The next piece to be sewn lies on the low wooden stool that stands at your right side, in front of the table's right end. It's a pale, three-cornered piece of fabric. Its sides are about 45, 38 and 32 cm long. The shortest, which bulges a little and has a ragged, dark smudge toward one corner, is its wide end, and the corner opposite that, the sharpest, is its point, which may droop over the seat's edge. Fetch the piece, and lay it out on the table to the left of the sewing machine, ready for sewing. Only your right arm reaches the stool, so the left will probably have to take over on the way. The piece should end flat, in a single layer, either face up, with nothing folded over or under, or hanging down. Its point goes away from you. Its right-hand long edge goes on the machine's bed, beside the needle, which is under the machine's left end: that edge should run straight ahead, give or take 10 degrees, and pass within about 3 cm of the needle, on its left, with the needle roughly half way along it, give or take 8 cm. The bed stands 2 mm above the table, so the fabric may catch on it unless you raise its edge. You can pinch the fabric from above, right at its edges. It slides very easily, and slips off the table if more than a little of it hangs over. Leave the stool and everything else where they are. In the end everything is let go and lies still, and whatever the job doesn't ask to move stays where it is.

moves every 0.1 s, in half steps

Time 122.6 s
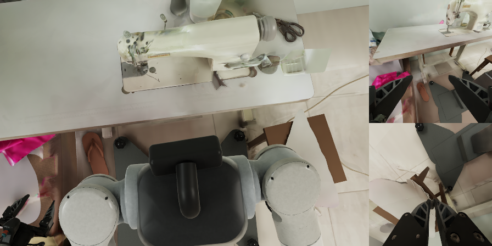C579 R595828253515598515408508538009e573703196 L382753238519558579597499477083e443689170

R491474504494504501493
R490474508494508501493
R486472507493510503493
R488472510493510503493
R490472510494508501493
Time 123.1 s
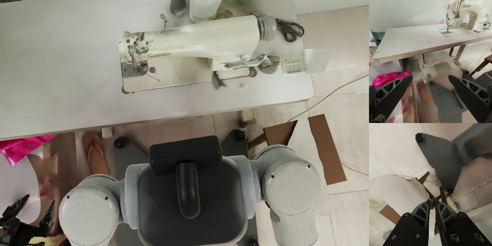C579 R592821253514599506411510544009e570702195 L382753238519558579597499477083e443689170

R489474512494508501493
R484478515495508503493
R483480521495508503493e503506505
R483480521496510501493e509506506
R481480522496506501493
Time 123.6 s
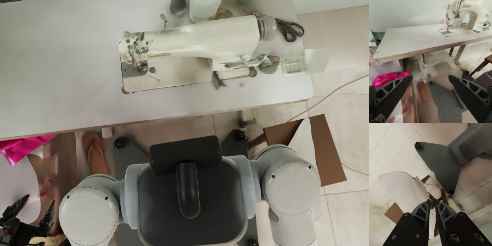C579 R588816255513599497415512551009e568703195 L382753238519558579597499477083e443689170

R479480522495506503493
R480480524495508503493
R485482523497508503493e512508509
R483482523497508503493e527504510
R486482517496504501493
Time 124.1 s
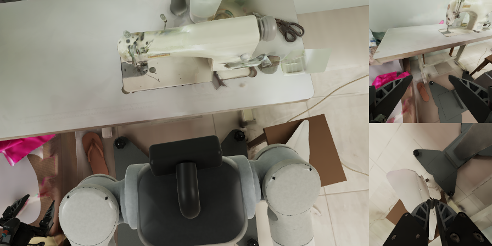C579 R583811258510599491418513556009e567706197 L382753238519558579597499477083e443689170

R477484522497506503493
R478484524497508503493
R480484526497508503493e521512515
R480484524497508503493e539506517
R483482521496504501493
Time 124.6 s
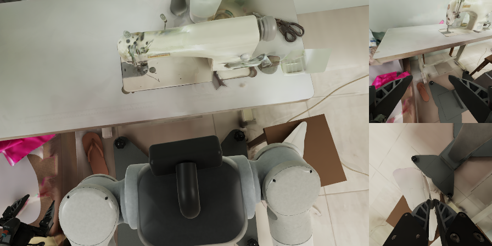C579 R578807262506599485422514561009e567710200 L382753238519558579597499477083e443689170

R482486519497504503493
R481486522497504503493e527506516
R483484521497506503493e543502519
R481484520497504503493
R480484518495506503493
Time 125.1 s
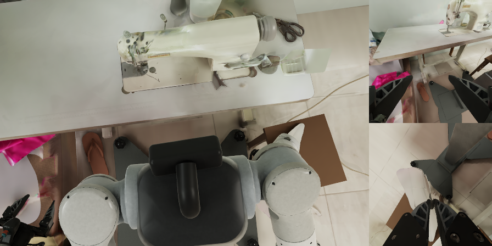C579 R573804265502598480425515565009e571713203 L382753238519558579597499477083e443689170

R477484522497506503493e538504523
R476484524497506503493e554498526
R482482517495504503493
R482486519
R482486519497504503493e543498528
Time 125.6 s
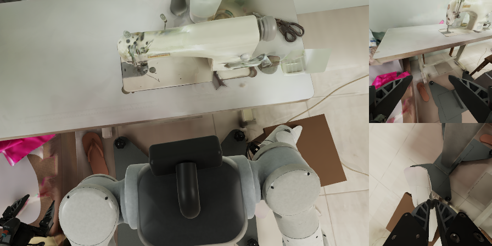C579 R568800268497597476429515569009e578714209 L382753238519558579597499477083e443689170

R478484518497506505493e571486540
R482482517498504502493
R479484514495504503493
R478484518497504505493e557486547
R482484519497504503493
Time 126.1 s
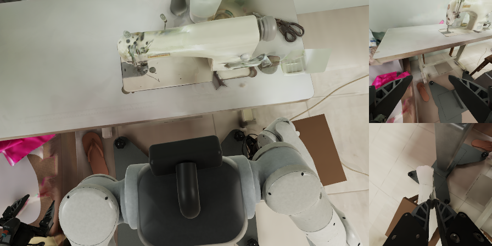C579 R562796271492596472433516572009e593711218 L382753238519558579597499477083e443689170

R478484516495504503493
R480486516497504503493e538490541
R484486517499504504493e533490538
R481484514497504503493
R478484516497504503493
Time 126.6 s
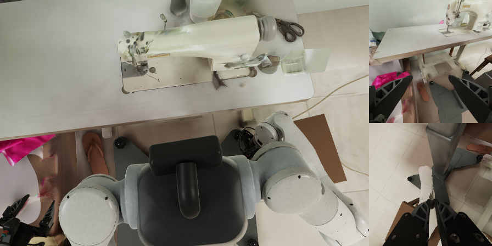C579 R557792274487594469436516575009e599710227 L382753238519558579597499477083e443689170

R476484517497506503493e525494538
R478484518497506503493e528490543
R480486518497504503493
R478486518497504505493
R480486516499506506493e521488535
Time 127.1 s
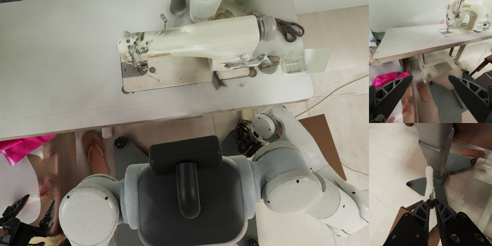C579 R550789277481592466440516578009e603710235 L382753238519558579597499477082e443689170

R483488515499506504493e526482540
R483486513498504502493
R477486513497504503493
R474486515497504505493e515492536
R474484515497506505493e519484543
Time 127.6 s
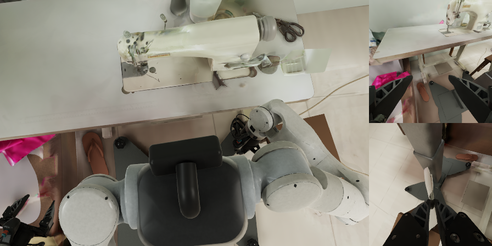C579 R544785280476590464443517581009e606708242 L382753238519558579597499477082e443689170

R484486517500504502493
R478486516499504504493
R479486512497504505493e511490533
R477486511497504505493e516482540
R483488513500502502493
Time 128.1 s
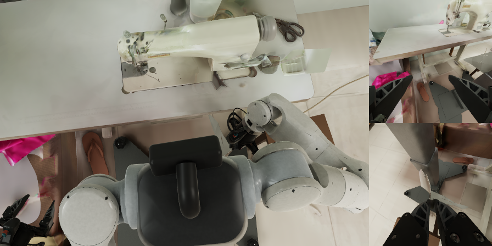C579 R539782282471588463446517582009e609706250 L382753238519558579597499477082e443689170

R477486511499504504493
R475484511497504503493e506492530
R475484513497504505493e510486539
R481486514499502504493
R479486512499504504493
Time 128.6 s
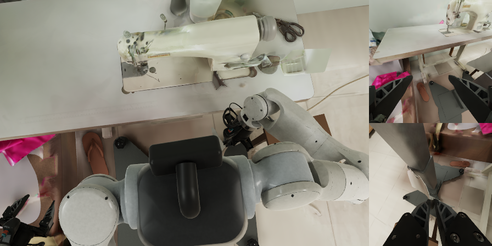C579 R533778285466586462448517584008e609706256 L382753238519558579597499477082e443689170

R477486509e504490528
R477486509499502504493e507484534
R480484508500502502493
R476484507497502503493
R474482507
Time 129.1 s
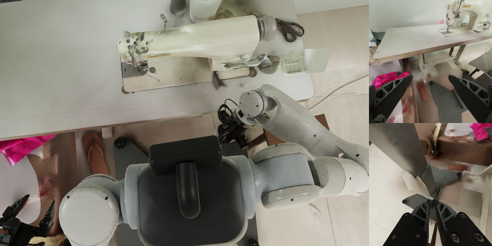C579 R527775286463584461450517585008e609706260 L382753238519558579597499477082e443689170

R476482509499502504493e503488531
R476482509499502506493e507482534
R482484508
R480486506499502504493
R477484503
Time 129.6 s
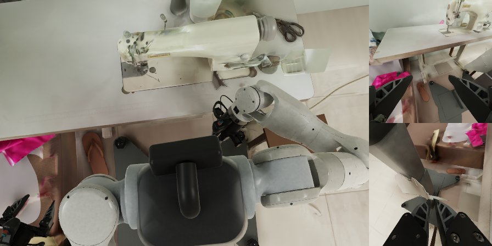C579 R521771287459582460451517585008e608706265 L382753238519558579597499477082e443689170

R475484503497500503493e496496528
R473482502e497492532
R480484506500498502493
R477482503499498504493
R475482501497498503493
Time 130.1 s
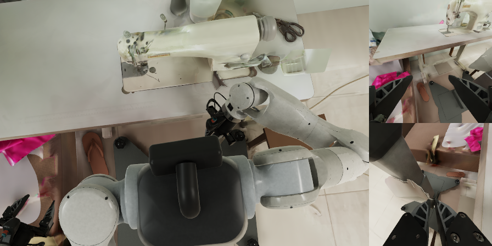C579 R515767287457580457449518584008e606707270 L382753238519558579597499477082e443689170

R475482501497498503493e495496525
R477484503e498490526
R483486502500498502493
R477482501
R476482499499498504493
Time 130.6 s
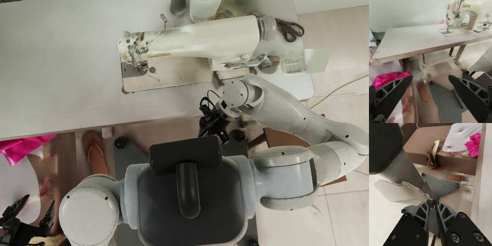C579 R509763287455578455448518583008e604708275 L382753238519558579597499477082e443689170

R476482499499498506493e493496525
R476482499e494492529
R479484502498498502493
R475482501
R479484502500498502493
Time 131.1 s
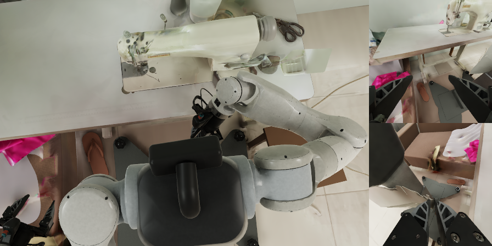C579 R502759286454575453446518582008e601709280 L382753238519558579597499477082e443689170

R479484502500498502493e493494525
R478484499500498502493e492490529
R479484502500498502493
R478482499
R476482499498498502493
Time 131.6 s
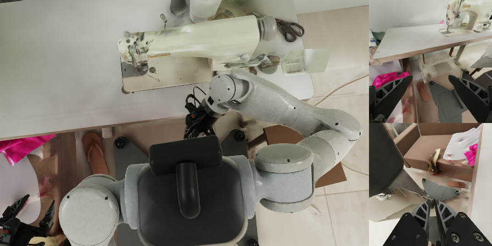C579 R497755286453574451445518581008e598709285 L382753238519558579597499477082e443689170

R476480499
R475482501499498504493e488492528
R480484500e492486529
R484486501
R480482500
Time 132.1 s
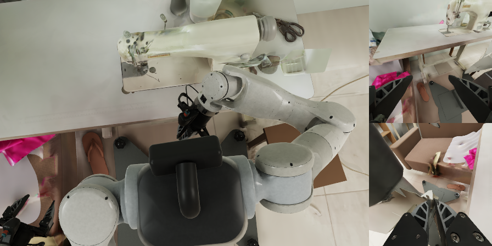C579 R491751285452573450444518580008e594709290 L382753238519558579597499477082e443689170

R476478499
R476478497
R476480497500498502493e483490529
R478480497e485486532
R480482500
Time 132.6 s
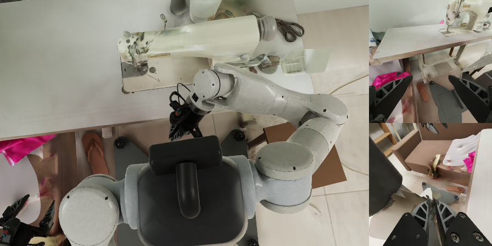C579 R485746285452572450443518580008e590709296 L382753238519558579597499477082e443689170

R480482500
R480480498
R480480498
R480478498498498500493e482486529
R480478496e481482531
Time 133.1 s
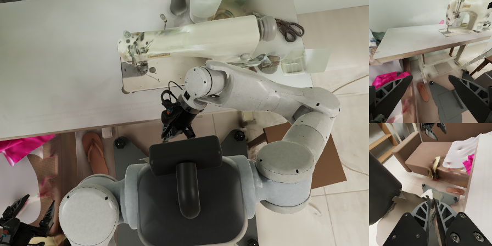C579 R479741284452572449443518580009e585709300 L382753238519558579597499477082e443689170

R480480500
R478478497
R478478497
R482482496
R482480498500496500493e483484523
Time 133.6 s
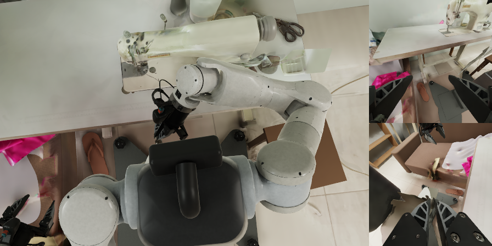C579 R474737284453572449442518579009e579708305 L382753238519558579597499477082e443689170

R480478498e480480526
R482480500
R482480498
R480478500
R477478501
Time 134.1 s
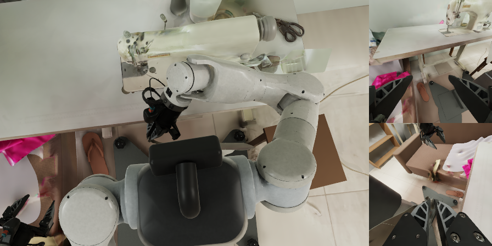C579 R469732283454572448441519579009e573705310 L382753238519558579597499477082e443689170

R479478502500498500493e479480522
R483480502e483476521
R483482504
R479482502
R479480502502498500493
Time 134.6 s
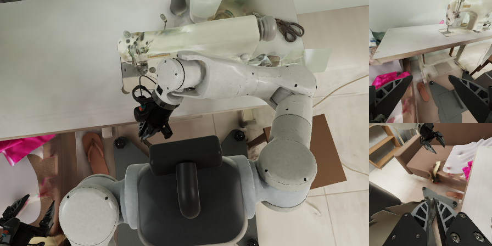C579 R464727283455572447440519578009e567702314 L382753238519558579597499477082e443689170

R479478504e479476520
R479478502e481472520
R481480504500498500493
R479480504
R481482502
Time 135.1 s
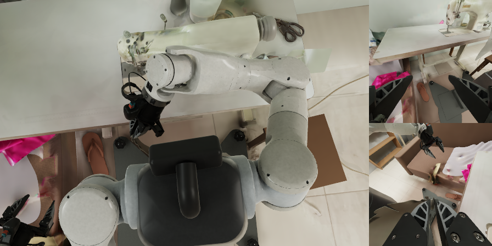C579 R458722283455572446439519577009e561697318 L382753238519558579597499477082e443689170

R483480502e484472515
R481478504e484464517
R480480506504500499493
R481480504
R479478504
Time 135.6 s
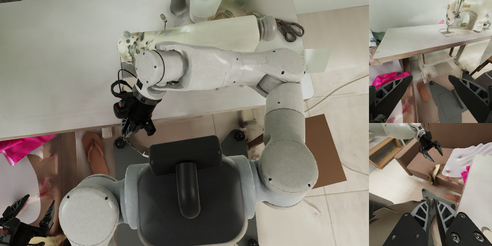C579 R453717283455572447439519577009e556692321 L382753238519558579597499477082e443689170

R479478504502500502493
R479476502e487460514
R483480502e488452516
R484482509506502499493
R480480506
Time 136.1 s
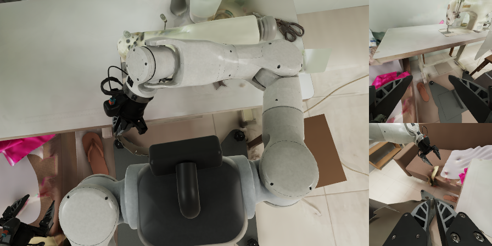C579 R448712283455572448439517577009e552685323 L382753238519558579597499477082e443689170

R479476504504502501493
R480478506e488460508
R480476506504502501493e490456508
R482480508506504501493
R481478504
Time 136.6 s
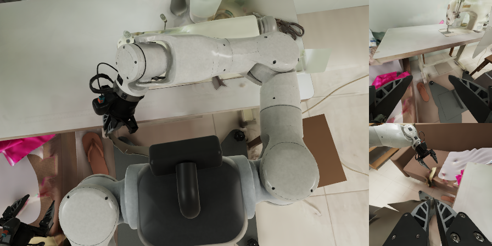C579 R443707284453573451440514579009e548678325 L382753238519558579597499477082e443689170

R483478502502502500493e491462504
R483478504504504501493e493454505
R481482510508504502493
R480480508506504501493
R478478506504506501493
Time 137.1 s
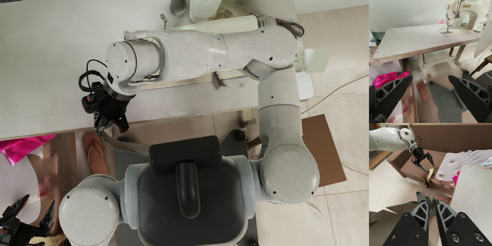C579 R438702284451574455443511581009e544671325 L382753238519558579597499477082e443689170

R478476506503504503493e492454500
R480476506505504503493e494448499
R481480512508506502493
R482482506
R480482506504504501493e491462496
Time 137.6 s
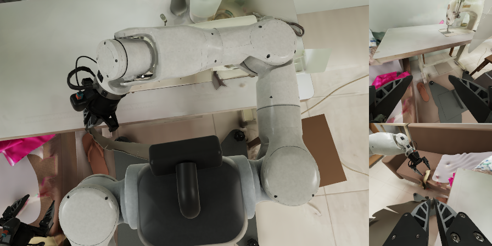C579 R433696285448575459445508583009e541664325 L382753238519558579597499477082e443689170

R479480510506506501493e493452494
R479482512508506502493
R477482509505506503493
R478482508505504503493e491462492
R477480509505504503493e492450490
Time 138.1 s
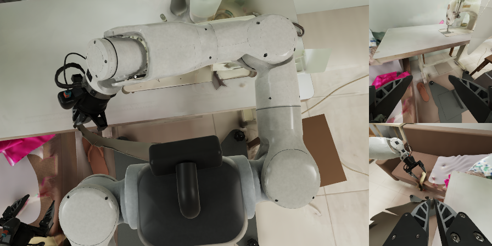C579 R427692287444575464449503586009e538655324 L382753238519558579597499477082e443689170

R479482514508506502493
R481484510506506501493
R479486510503506503493e492462488
R477486513505506503493e495454487
R479488522510506502493
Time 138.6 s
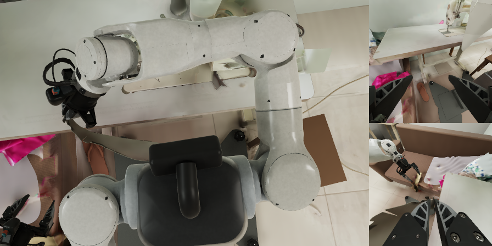C579 R421689290441575471453498588009e536646321 L382753238519558579597499477082e443689170

R478486516507506504493
R476486515505506505493e491464486
R477486513505506503493e492454482
R479488522510508502493
R481488514505504503493
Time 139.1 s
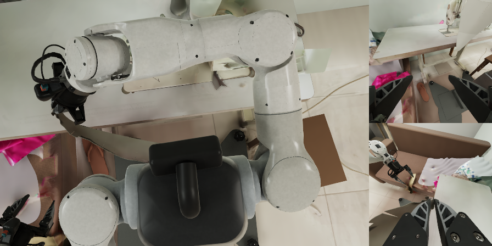C579 R416686294437575478458492590009e533640318 L382753238519558579597499477082e443689170

R481490514505504503493
R478490518507506506493e491468484
R477488520507508506493e492464480
R480490526507508504493
R479490520505506503493
